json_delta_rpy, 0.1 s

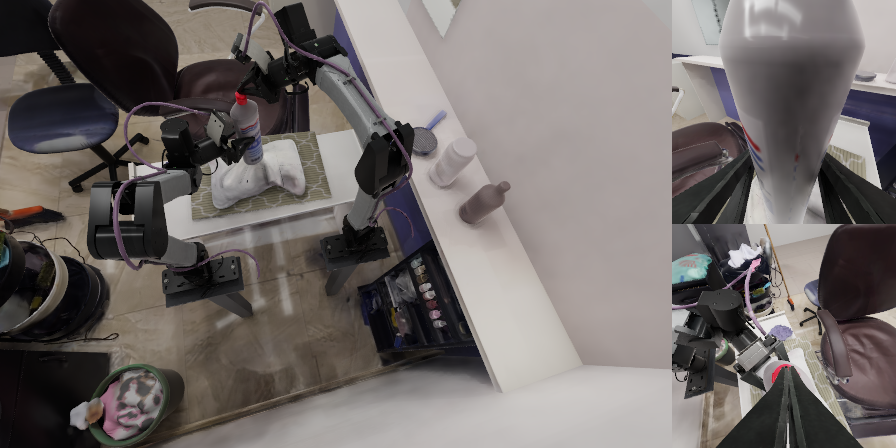R 332 18 352, 23 82 -53, 95 -30 -6, 0. L 323 40 210, 47 -87 -15, -88 -47 1, 53. Camera -255 7 888, 35 -20 -91, -25 -96 12

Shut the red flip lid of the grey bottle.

{"right": {"position": {"x": 0.3, "y": 0.8, "z": 2.0}, "rotation": {"roll": 0.2, "pitch": -0.5, "yaw": 0.2}}, "left": {"position": {"x": 3.6, "y": 13.0, "z": -1.6}, "rotation": {"roll": -0.1, "pitch": 0.4, "yaw": 2.1}, "grip": 0.14}}
